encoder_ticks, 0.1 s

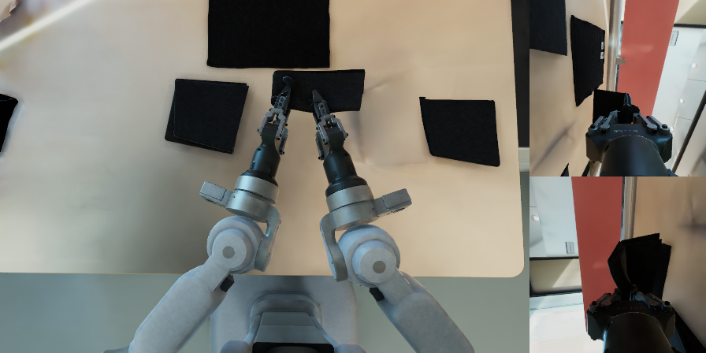R joints -69 70 -7 117 100 26 26, 526 -39 215, 95 24 -22, -22 -3 -98, 15. L joints 72 -72 3 -112 -108 -25 -15, 538 13 205, 95 -28 -17, 20 9 98, 28. Camera 305 35 826, 12 3 -99, 1 -100 -3
1262,2839,1972,3379,3184,2339,2340,15,2871,1234,2078,769,824,1765,1874,28

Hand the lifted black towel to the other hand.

1260,2838,1974,3377,3186,2338,2336,0,2871,1234,2078,769,824,1765,1874,0
